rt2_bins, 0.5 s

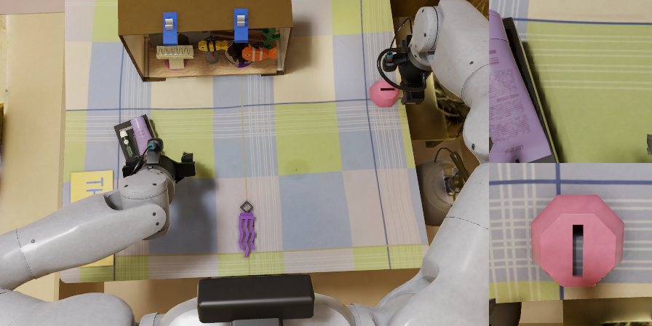R 490 -362 70, 0 0 -100, 100 -4 0, 81. L 337 170 85, 54 2 -84, 2 -100 -1, 80. Camera 91 11 1116, 22 -1 -98, -5 -100 0

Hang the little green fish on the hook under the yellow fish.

0 128 128 128 128 128 128 0 82 157 117 125 199 127 4
